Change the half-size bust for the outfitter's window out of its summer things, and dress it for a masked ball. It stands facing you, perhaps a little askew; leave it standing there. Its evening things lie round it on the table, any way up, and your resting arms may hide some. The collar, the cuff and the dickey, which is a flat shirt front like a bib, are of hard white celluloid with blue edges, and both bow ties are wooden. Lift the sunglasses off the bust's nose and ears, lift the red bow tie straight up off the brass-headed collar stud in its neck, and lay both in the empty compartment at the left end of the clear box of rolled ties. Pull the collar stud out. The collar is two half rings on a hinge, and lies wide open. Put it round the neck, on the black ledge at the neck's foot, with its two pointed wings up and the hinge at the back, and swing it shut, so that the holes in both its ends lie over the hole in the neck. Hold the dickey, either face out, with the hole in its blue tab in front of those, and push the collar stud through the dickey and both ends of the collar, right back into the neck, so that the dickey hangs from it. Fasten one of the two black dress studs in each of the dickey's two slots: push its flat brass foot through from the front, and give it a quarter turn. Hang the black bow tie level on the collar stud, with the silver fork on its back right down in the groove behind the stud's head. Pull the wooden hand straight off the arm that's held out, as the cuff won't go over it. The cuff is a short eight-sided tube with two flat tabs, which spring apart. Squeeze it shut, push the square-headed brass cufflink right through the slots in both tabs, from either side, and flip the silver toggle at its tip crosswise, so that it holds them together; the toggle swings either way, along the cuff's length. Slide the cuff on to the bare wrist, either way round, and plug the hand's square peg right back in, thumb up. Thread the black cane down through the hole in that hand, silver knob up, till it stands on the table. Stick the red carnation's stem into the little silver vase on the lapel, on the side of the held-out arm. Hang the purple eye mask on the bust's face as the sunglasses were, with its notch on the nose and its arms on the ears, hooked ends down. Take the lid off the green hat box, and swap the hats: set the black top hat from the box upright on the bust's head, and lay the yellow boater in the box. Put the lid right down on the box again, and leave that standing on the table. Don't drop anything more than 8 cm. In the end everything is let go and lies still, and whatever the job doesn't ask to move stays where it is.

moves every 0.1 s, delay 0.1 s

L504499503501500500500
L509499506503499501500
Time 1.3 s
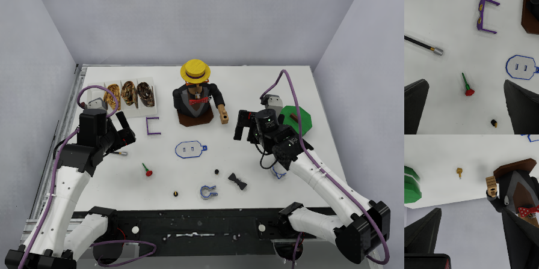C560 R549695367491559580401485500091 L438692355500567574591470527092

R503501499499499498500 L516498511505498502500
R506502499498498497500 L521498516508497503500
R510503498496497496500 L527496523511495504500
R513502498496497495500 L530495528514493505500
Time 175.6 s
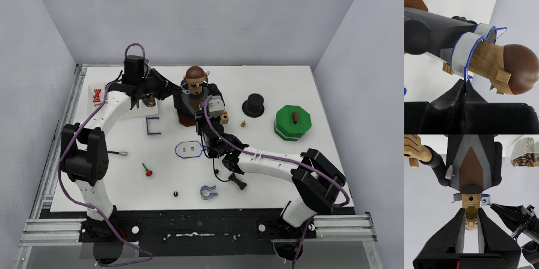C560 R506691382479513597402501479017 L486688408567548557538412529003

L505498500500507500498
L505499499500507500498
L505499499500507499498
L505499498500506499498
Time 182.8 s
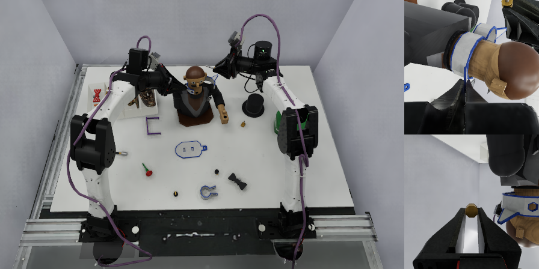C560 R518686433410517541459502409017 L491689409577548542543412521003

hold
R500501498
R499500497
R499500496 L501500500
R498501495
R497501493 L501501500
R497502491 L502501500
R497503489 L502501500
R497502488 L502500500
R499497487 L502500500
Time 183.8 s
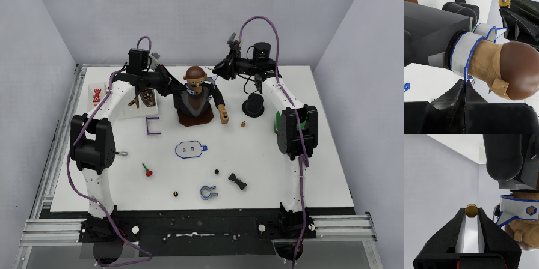C560 R518688432410517540459501409017 L491689409577548542543412521003

R500492486 L502500500
R501489485 L502500500
R501484484 L502499500
R501480484503501500490
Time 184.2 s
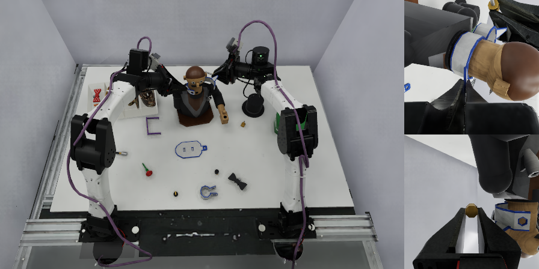C560 R518692430410519539460499408017 L491689409577548542543412521003

R501481484503501501490
R501483486503502501490
R500485488503503500490 L500498501501499500498
R500486490502505500490 L500498501
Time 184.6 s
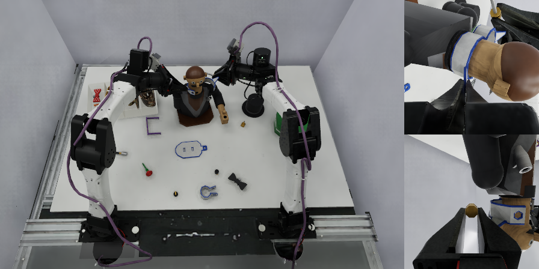C560 R518690427410518540460500408017 L492689409577548542543412521003

R501486491502506500490 L500498500501498500498
R501486491502507500490 L500497500
R502486492502507500490 L500496500
R503486493502508500490 L499495499501498500498
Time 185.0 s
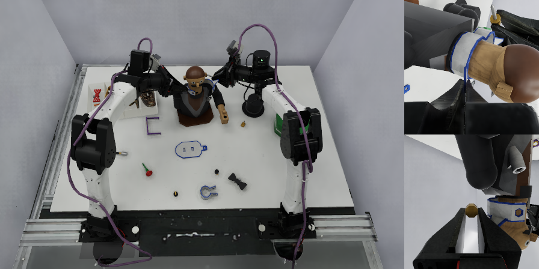C560 R517690426411518542457499410017 L492690409577548543542412522003

R503486493502508500490 L499495499
R503487493502508500490 L499495499
R503487493502508500490 L499495499501498500498
R503488493502508500490 L499496499
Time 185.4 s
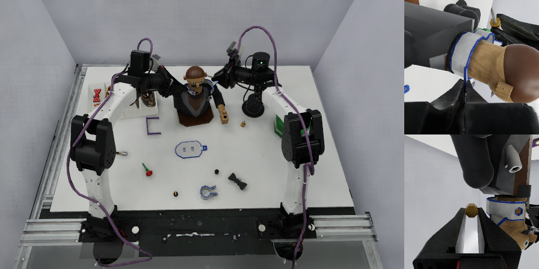C560 R517690425413518546453499412017 L492690409576548544543412522003

R504488493502508500490 L500496499501498500498
R504488494502507500490 L501496500
R504488495502506500490 L501497500
R504488496503504500490
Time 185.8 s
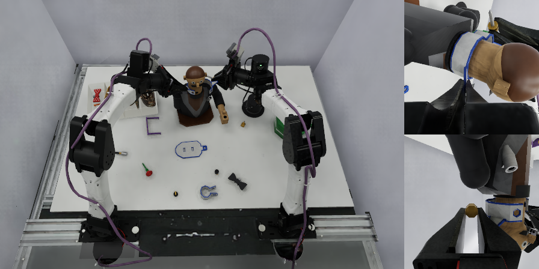C560 R517690424415518549450499414017 L492689409575548546542412523003

R503489496502504500490
R503489495502503500490
R503489495502503500490
R503489496502502500490
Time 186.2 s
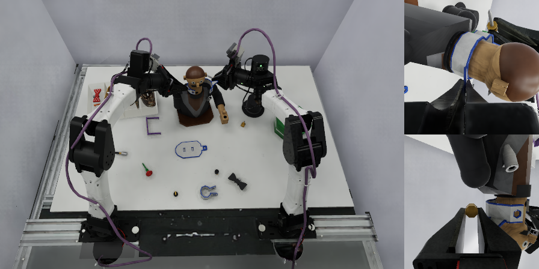C560 R518690424416518551449499414017 L492689409575548546542412522003

R502491498
R501496500
R500503500
R500506500
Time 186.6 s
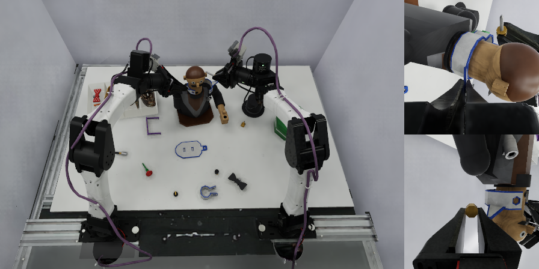C560 R518686423417516553447502415017 L492689409575548546542412522003

R500506500
R500504500
R500504500
R500503501
R500503500
R500503500
R500503500
R499502500499502500490 L500500500500498500498
R499502499500504500490 L501500500500497500498
R499502498500506501490 L501499500500495500498
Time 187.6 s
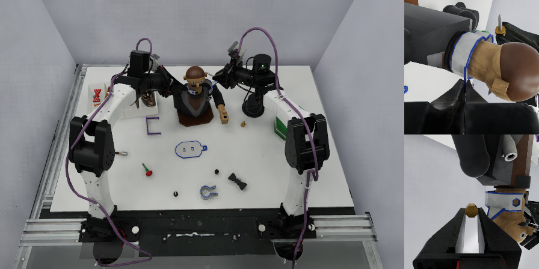C560 R518686423417517553447502415017 L492689409575548546542412522003

R499499497500507501490 L501498500501494500498
R500490497502508501490 L501498500501494499498
R500482498504508501490 L501498500501494499498
R500478497506508501490 L501498501500493499498
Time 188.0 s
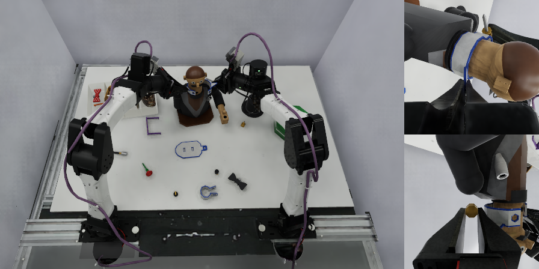C560 R518692421420521557442498419017 L492689408572548550541412525003

R500479497506508502490 L501498501500493500498
R500482497505509502490 L501498500500493500498
R500484498504510502490 L501498500500493500498
R500484498504510501490 L501499500500492500498
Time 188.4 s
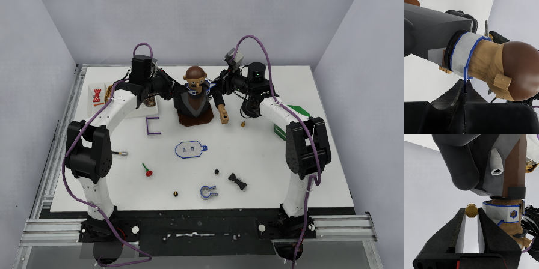C560 R517691420424520562436499423017 L492689407569548555539412528003

R500483498505510501490 L501499500500492500498
R500483498505511501490 L501499500500491500498
R500483498505512502490 L502499500500491499498
R500483497505512502490 L501499500500491499498
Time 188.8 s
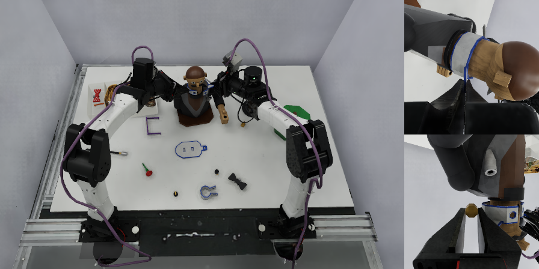C560 R516691418429521567431499428017 L493689407565548559537412530003

R500483497504513502490 L501500500500491499498
R500482497505513502490 L501500500499490500498
R500482498505514502490 L502500500499489500498
R499482498505514502490 L502500500499489500498
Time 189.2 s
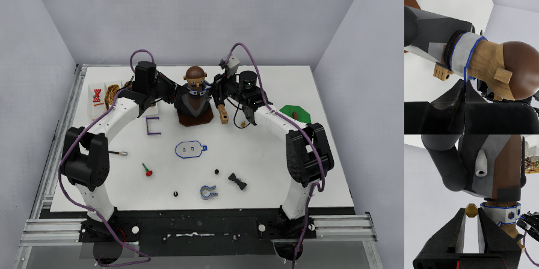C560 R514691416437521575424500435017 L493689406559547565534412534003

R500483498504515502490 L502501500500489500498
R500483498504515502490 L501501500500489500498
R501483498505515502490 L501501500500489500498
R503484500505512502490 L501501501500492500498
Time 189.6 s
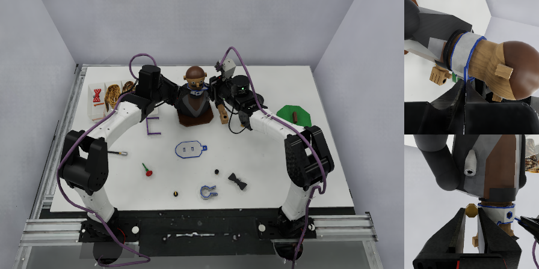C560 R512691414444522580418500443017 L494689405553547570530412536003

R503484500505511503490 L501502501499493500498
R502483500504511503490 L500502501499493500498
R501483499504509503490 L500502500500494500498
R499482498504506503490 L500502500500496501498
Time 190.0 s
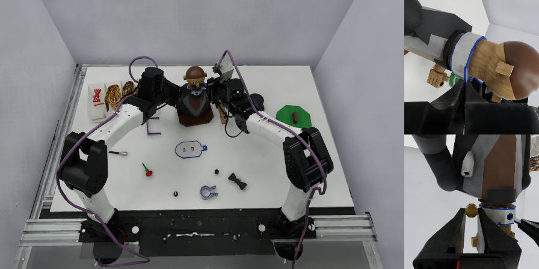C560 R512691413454522586412501453017 L494689405548547574527412539003

R498483497504503503490 L500502501
R497483497504501502490 L500502501
R497483497504500502490 L500503501
R497484497504500502490 L500503501
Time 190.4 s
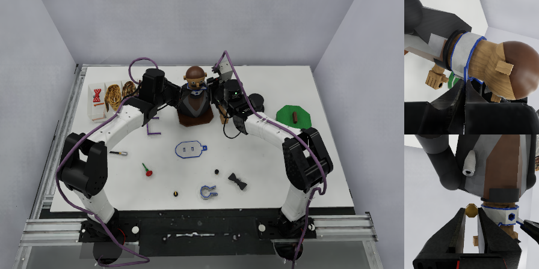C560 R513691413458521588410502457017 L495689405546547575526412539003

R497484497504499503490 L500503500
R496484497504499502490 L500502500
R496485497504499502490 L500502500
R496487499503499502490 L500502500
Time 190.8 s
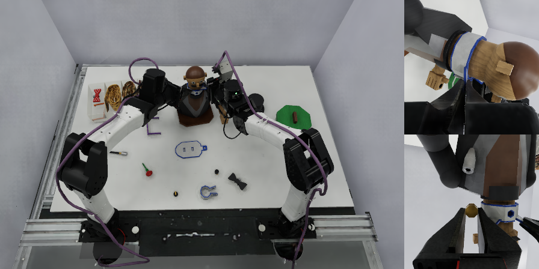C560 R513690413458520589410502457017 L494689405545547576527412539003

R496492499502499502490
R496495500
R497497500
R497497500
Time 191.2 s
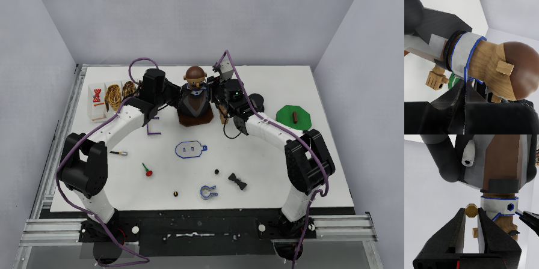C560 R513688413458519589410502457017 L494689405545547576527412539003

R497497500
R497498500
R497498500
R497498500
R497499500
R498499500
R498499500
R498499500
R498499500
R498499500
R498499500
R498499500
R502499500
R506499501
R509499498
R512499496
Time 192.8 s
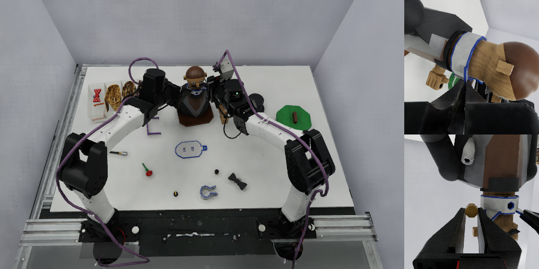C560 R513687413458518589410501457017 L494689405545547575527412539003

R513500491 L500502501
R514501488 L500503501
R514505488 L500504501
R513509492499502498490 L500504501
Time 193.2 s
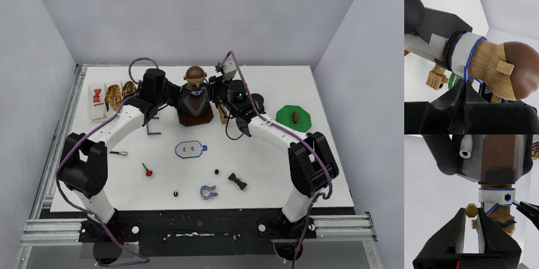C560 R513684411455515588411500455017 L494689405545548575527412539003

R513513493498503497490 L500505501
R515517493497503496490 L500505501
R519518493496505495490 L500506501
R520519493496505495490 L500507501
